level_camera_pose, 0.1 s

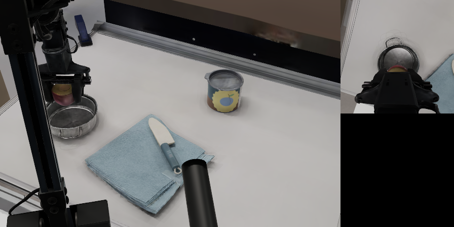R -180 470 586, 1 100 1, 100 -1 -4, 41. Camera 537, 0 66 75, 100 0 0
R455617397501600501600499496041

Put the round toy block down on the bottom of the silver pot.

R455618396501600502600499496000
